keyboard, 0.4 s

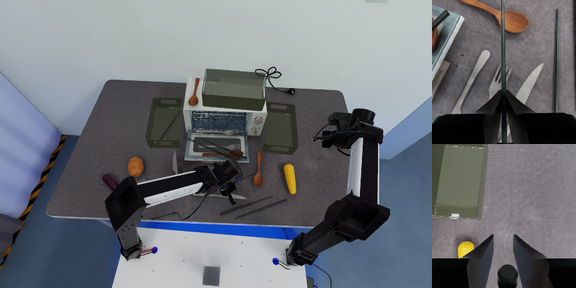R 447 731 463, 2 87 48, 100 0 -6, 24. L 74 866 336, 38 88 28, 40 12 -91, 5. Camera 939, 2 85 52, 100 -2 0

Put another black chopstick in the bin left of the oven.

L> a44 r17 w18 k1 q5 x5
